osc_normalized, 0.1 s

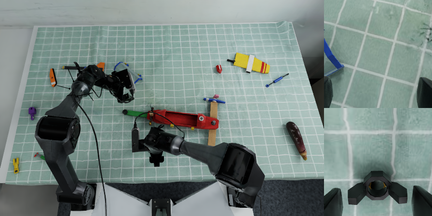R 160 20 33, 1 1 -100, 100 4 1, 60. L 417 137 62, 11 -49 -87, -96 -27 3, 74. Camera 6 0 928, 36 -1 -93, -2 -100 0

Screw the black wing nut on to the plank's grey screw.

[-0.004, 0.000, -0.013, 0.000, 0.000, 0.000, -0.18, 0.000, 0.000, 0.000, 0.000, 0.000, 0.000, -0.43]
